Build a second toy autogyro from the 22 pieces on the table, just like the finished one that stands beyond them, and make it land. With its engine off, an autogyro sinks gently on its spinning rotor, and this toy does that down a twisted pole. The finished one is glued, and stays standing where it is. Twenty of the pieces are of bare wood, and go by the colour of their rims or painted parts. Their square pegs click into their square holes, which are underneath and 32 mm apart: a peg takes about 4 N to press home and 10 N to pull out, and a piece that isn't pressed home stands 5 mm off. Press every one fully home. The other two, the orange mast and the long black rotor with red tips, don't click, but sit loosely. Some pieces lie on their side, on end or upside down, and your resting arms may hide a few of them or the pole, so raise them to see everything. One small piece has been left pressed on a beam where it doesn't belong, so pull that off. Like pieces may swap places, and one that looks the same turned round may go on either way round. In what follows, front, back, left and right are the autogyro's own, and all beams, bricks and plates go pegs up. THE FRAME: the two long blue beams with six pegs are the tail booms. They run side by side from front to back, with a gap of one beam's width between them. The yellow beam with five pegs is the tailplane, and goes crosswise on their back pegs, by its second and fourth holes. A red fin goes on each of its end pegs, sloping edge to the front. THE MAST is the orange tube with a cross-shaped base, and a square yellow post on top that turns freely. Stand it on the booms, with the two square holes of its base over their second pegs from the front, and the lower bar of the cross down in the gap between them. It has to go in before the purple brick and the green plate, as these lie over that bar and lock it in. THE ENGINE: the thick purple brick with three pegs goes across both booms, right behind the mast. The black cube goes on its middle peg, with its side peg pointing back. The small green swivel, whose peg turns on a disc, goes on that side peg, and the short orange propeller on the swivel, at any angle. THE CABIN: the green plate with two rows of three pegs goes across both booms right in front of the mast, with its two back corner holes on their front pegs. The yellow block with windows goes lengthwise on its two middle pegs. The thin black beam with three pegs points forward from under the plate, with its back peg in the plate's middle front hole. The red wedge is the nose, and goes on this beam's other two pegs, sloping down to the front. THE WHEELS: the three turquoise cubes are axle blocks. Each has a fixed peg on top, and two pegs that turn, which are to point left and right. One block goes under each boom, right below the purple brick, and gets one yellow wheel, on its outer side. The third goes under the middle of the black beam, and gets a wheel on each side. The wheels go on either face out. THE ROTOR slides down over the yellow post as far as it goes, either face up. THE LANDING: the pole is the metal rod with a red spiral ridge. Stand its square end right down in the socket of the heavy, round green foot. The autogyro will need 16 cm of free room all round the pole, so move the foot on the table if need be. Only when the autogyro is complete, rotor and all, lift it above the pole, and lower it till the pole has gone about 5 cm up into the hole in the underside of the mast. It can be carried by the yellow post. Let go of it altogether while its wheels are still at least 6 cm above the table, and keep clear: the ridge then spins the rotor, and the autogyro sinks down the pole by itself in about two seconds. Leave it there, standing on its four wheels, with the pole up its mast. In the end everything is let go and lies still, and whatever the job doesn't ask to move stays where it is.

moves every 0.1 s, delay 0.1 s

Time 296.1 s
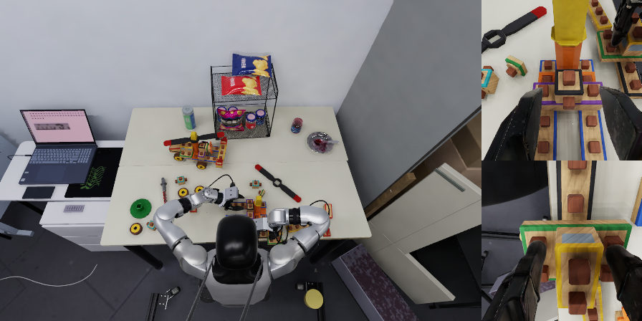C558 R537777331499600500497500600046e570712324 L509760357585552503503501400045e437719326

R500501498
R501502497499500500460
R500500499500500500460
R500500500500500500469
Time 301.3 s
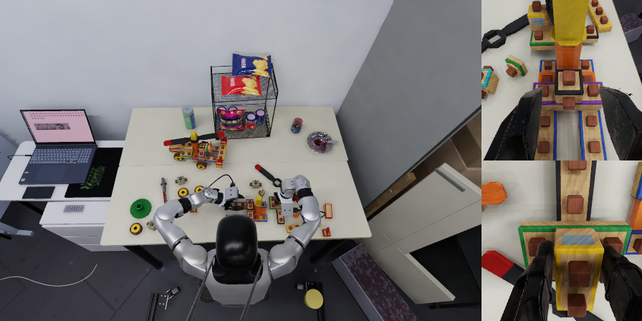C558 R550775362497600498400497497031e565718329 L509760357585552503503501400045e437719326

R502507505501500497490
R501503504
R501500503
hold
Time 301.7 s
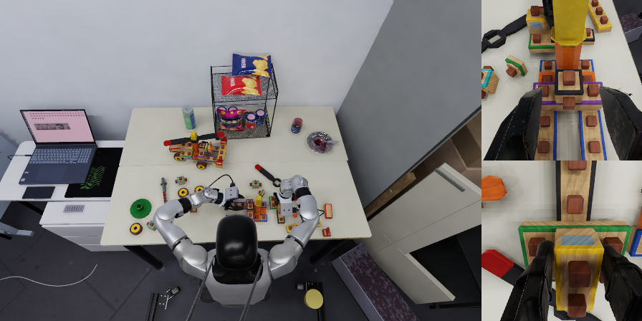C558 R551777363500600498400500496031e563718329 L509760357585552503503501400045e437719326

hold
hold
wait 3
R499499501501500500515
R499500501501500500515
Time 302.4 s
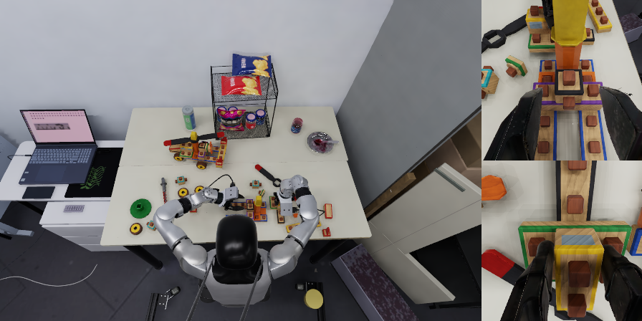C558 R551777363500600499400500497031e563718329 L509760357585552503503501400045e437719326

R500500501501500500512
hold
hold
hold
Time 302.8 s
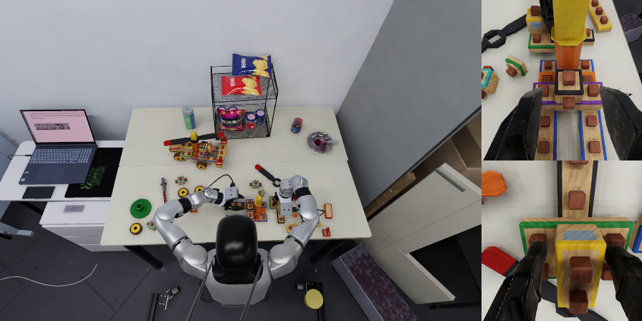C558 R551777364500600500400500497044e564718329 L509760357585552503503501400045e437719326

hold
R500489499
R500479499
R499472502502504505500
R498472504504508510500
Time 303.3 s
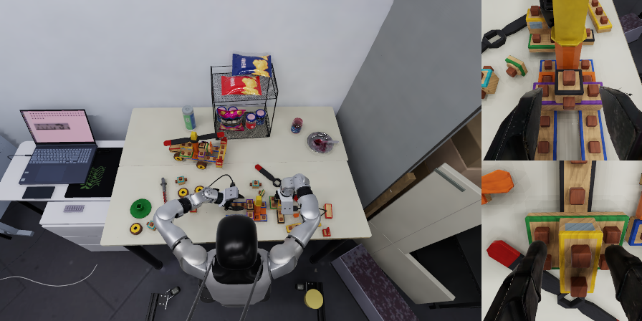C558 R551772364500600501400500498044e565716329 L509760357585552503503501400045e437719326

R498477506505511514500
R496480507506513516500
R495483509507514517500
R496484508507515518500
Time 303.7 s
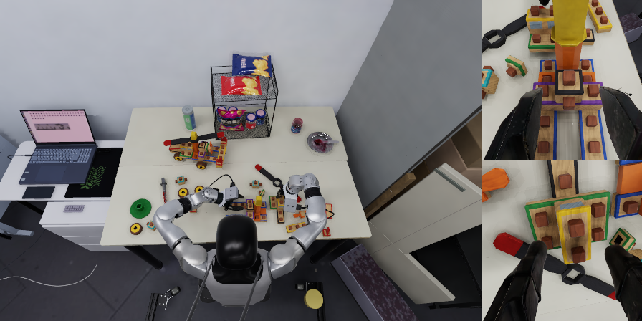C558 R553765366486599508402485511044e569712325 L509760357585552503503501400045e437719326

R494485508506515518500
R495485508506515519500
R494486508506515519500
R495486508505515519500
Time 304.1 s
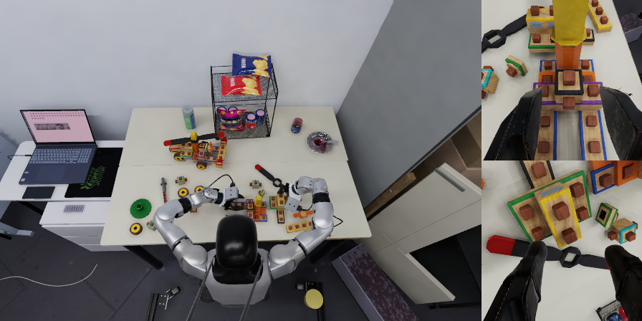C558 R553761368469593518410465528044e574712320 L509760357585552503503501400045e437719326

R495486508505515519500
R495487508505515520500
R496488508504515520500
R496487508504515520500
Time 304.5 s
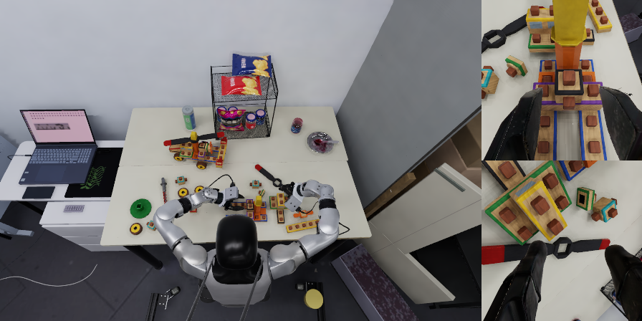C558 R552758369455584530426446541044e577712315 L509760357585552503503501400045e437719326

R497487508503515520500
R497488507503515520500
R497488507503515521500
R498488506503515520500
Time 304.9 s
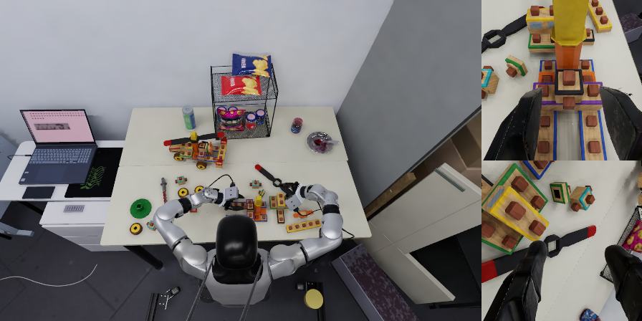C558 R552755371444572541448431551044e580713311 L509760357585552503503501400045e437719326

R498488507503515520500
R499489506502515520500
R500490506501515521500
R500491505501515521500
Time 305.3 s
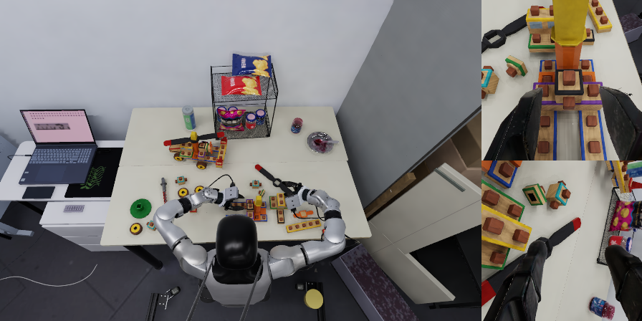C558 R551753372438558552474422556044e581713306 L509760357585552503503501400045e437719326

R501492505501515520500
R502493505500516520500
R502493505500516520500
R502494504499516520500
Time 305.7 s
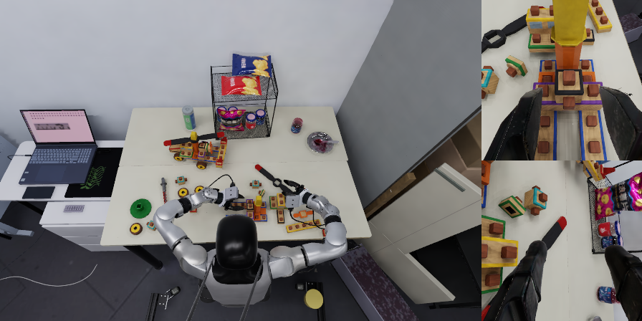C558 R551751373436543563503419558044e582713303 L509760357585552503503501400045e437719326

R503495503499515519500
R503496503498516519500
R504497503498516519500
R503498502498516519500
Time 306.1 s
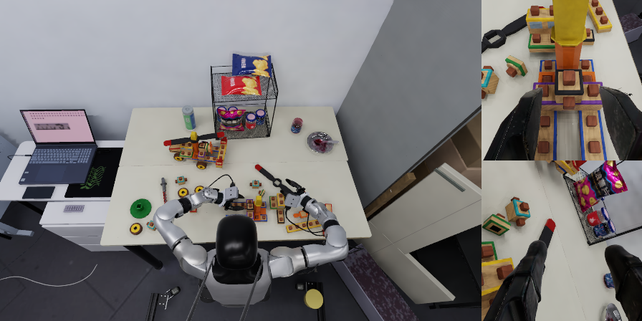C558 R551750374440530574531423556044e583713301 L509760357585552503503501400045e437719326

R504499502497516518500
R504499501497517518500
R504500501496517517500
R504501500495517517500
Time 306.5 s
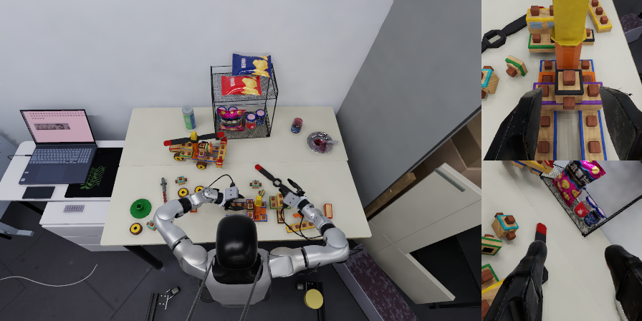C558 R551749374449520584556434550044e583713300 L509760357585552503503501400045e437719326

R504502500495518516500
R504503500494518516500
R503504499493518515500
R503506498492518514500
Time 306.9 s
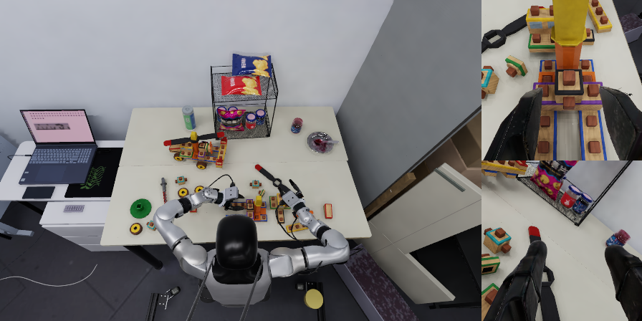C558 R551749375464516592577450539044e583713299 L509760357585552503503501400045e437719326

R503507497491519513500
R503507497490519512500
R501508496488517510500
R499508496486516510500
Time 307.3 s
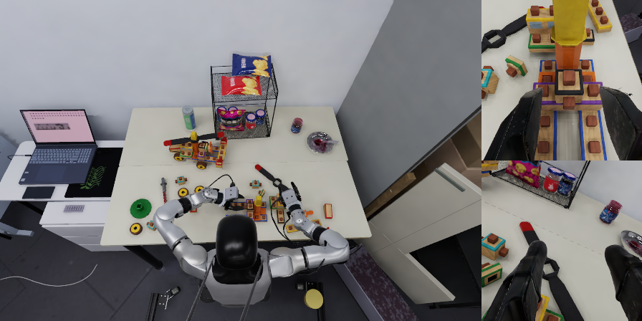C558 R553750374483521596591466524044e583713300 L509760357585552503503501400045e437719326

R499511494484515509500
R498513493482514509500
R498517491481511509500
R497519489480510510500
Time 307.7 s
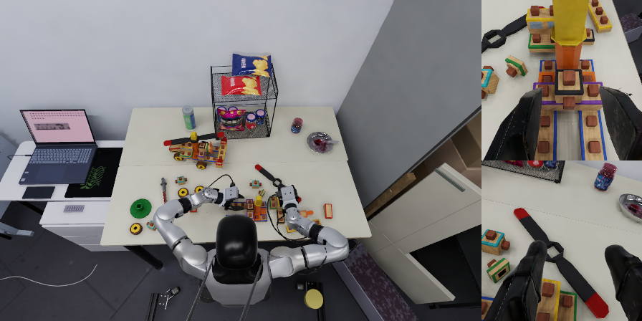C558 R553753373497537593597479511044e583712301 L509760357585552503503501400045e437719326

R497523487479508510500
R496523486481506510500
R497518489486504507500
R497514491490502505500
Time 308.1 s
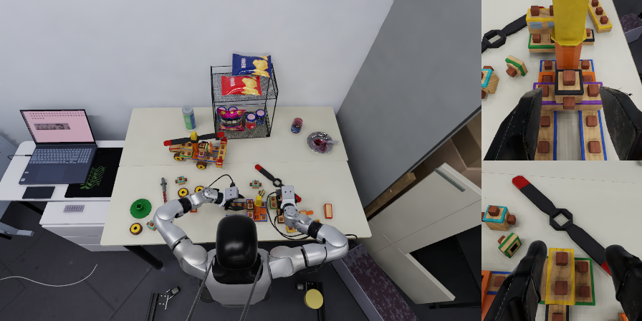C558 R552760368501558582600492505044e583712303 L509760357585552503503501400045e437719326

R497512493493501504500
R498512493494501503500
R498511493494501502500
R498510493494500502500
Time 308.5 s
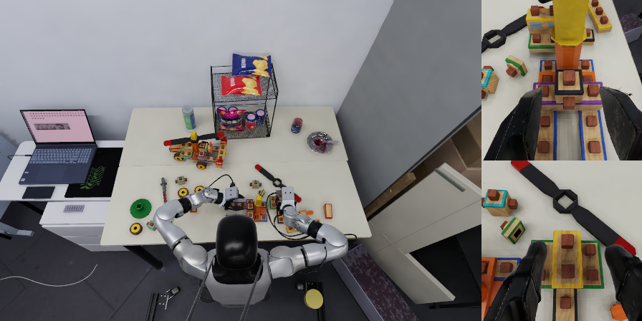C558 R551764366499564577600497503044e582712303 L509760357585552503503501400045e437719326

R498510494495500502500
R499509495496500502500
R499509495495501502500
R499508495496500501500
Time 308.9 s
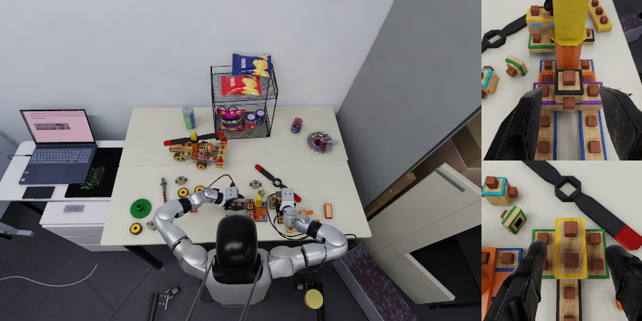C558 R551766364498568573600499503044e582712303 L509760357585552503503501400045e437719326

R499505497
R499502499
R500502499
hold
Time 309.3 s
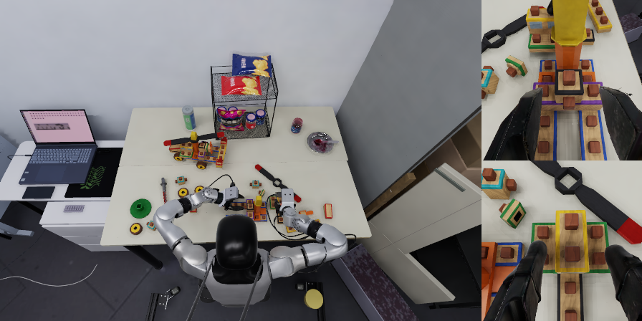C558 R551767363498570571600500502044e582713303 L509760357585552503503501400045e437719326

hold
hold
hold
hold
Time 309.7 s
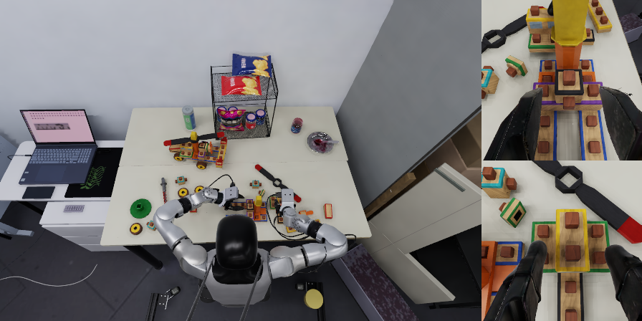C558 R551768363498571571600500503044e582713303 L509760357585552503503501400045e437719326

hold
hold
R499505503
R498510506
R499516510
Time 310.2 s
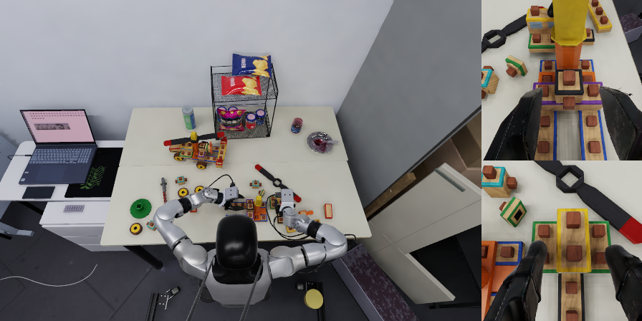C558 R550769364497571571600500503044e582714304 L509760357585552503503501400045e437719326

R502518511
R503517511
R504514509
R503510507
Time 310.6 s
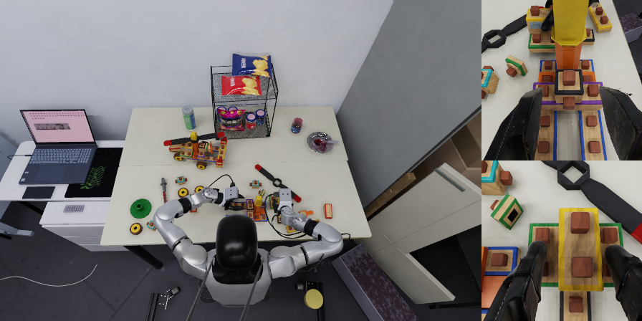C558 R550775367497571571600500503044e581719307 L509760357585552503503501400045e437719326

R502507505
R501503503
R501501502
Re501505497
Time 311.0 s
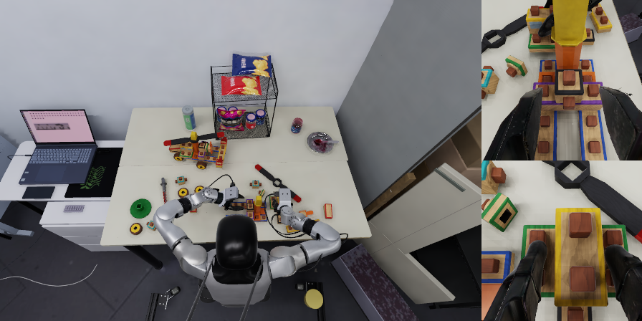C558 R550778368498571571600500503044e580721308 L509760357585552503503501400045e437719326

Re501505497
R499498502501500500460
R499497502501500500460
R500498501501500500470
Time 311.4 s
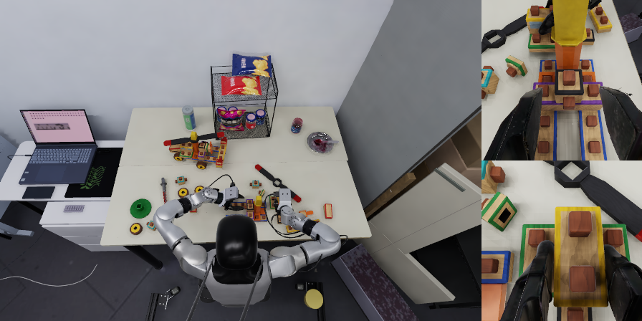C558 R550778368498571571600500503031e581722308 L509760357585552503503501400045e437719326

R500499501501500501469
R500499501501500500469
R501489501
R501479500
R498473506505495501490
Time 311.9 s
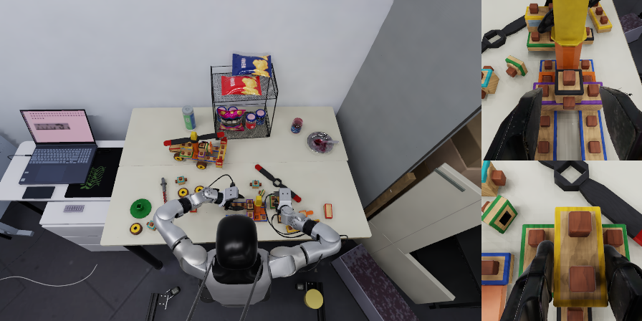C558 R550776369498570571600499503031e581721307 L509760357585552503503501400045e437719326

R495473513510489501490
R495475516513484500490
R495475517514482499490
R496477515512481498490
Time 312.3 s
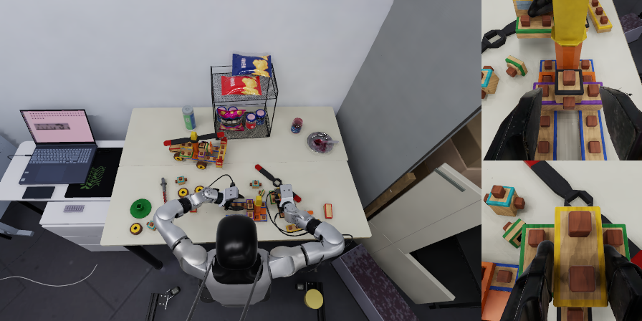C558 R549768372488563577599499516031e582717306 L509760357585552503503501400045e437719326

R496480513511481497490
R496482510510480496490
R496484508509480496490
R496485506508480496490
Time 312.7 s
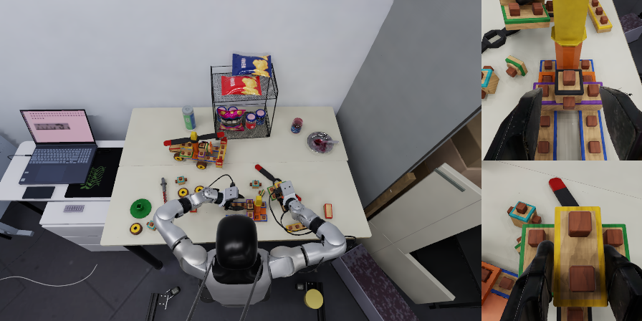C558 R547762375470554579592494539031e582715304 L509760357585552503503501400045e437719326

R496487505507480495490
R497489503506480495490
R497490502505479494490
R496492500504479494490
